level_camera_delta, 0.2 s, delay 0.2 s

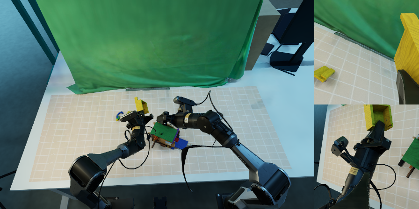R 28 728 408, -62 68 39, 77 61 16, 80. L -99 843 524, 2 30 95, 87 -47 13, 3. Camera 1027, -2 83 56, 100 2 0

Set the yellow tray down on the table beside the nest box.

R500500500500500500501 L538474459507510486497
